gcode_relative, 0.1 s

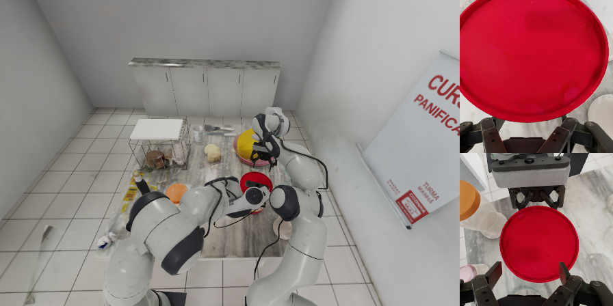R 635 -227 281, -43 9 -90, 25 97 -3, 88. L 495 -184 145, 42 -11 -90, -25 -97 0, 79. Camera -71 -50 1129, 70 1 -72, 5 -100 3

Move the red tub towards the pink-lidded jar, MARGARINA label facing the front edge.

T1 G91 G1 X0.1 Y0.5 Z-0.3
T2 G91 G1 X0.0 Y0.0 Z0.0 A0.0 B0.0 C0.0 S79.9
